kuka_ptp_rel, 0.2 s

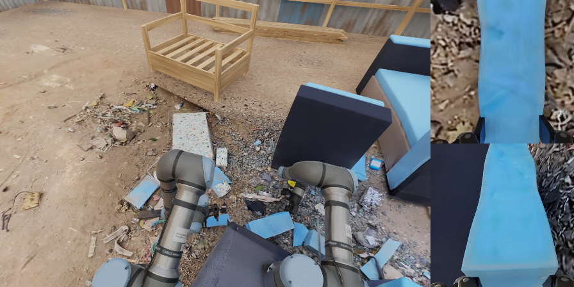R joints -109 -174 -63 -105 104 -103, 375 -505 80, -79 53 -30, 40 8 -91, 59. L joints -109 -159 -119 9 89 64, 378 26 35, 0 -2 -100, -99 -12 0, 58. Camera -112 3 1326, 67 -4 -74, -3 -100 3

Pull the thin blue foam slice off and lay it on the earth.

R: PTP_REL {A1 -0.09, A2 -0.45, A3 0.14, A4 -0.37, A5 0.33, A6 0.96}
R: GRIP(19.1)
L: PTP_REL {A1 0.01, A2 -0.30, A3 0.10, A4 0.20, A5 0.00, A6 0.01}
L: GRIP(44.6)
